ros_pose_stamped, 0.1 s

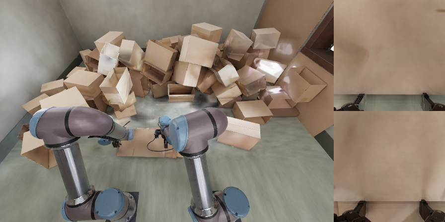R 457 33 19, 0 0 -100, 100 -4 0, 87. L 472 430 16, 0 1 -100, -100 5 0, 88. Camera -100 6 1046, 66 2 -75, -1 -100 -3
right_pose: {position: {x: 0.4568, y: 0.0326, z: 0.0188}, orientation: {x: 0.722, y: 0.691, z: -0.001, w: 0.001}}
right_gripper: {position: 0.0871}
left_pose: {position: {x: 0.4724, y: 0.4298, z: 0.0157}, orientation: {x: -0.690, y: 0.723, z: 0.001, w: 0.004}}
left_gripper: {position: 0.0876}

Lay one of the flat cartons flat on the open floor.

right_pose: {position: {x: 0.4570, y: 0.0367, z: 0.0207}, orientation: {x: 0.722, y: 0.692, z: -0.001, w: 0.000}}
left_pose: {position: {x: 0.4713, y: 0.4255, z: 0.0174}, orientation: {x: -0.689, y: 0.724, z: 0.000, w: 0.003}}
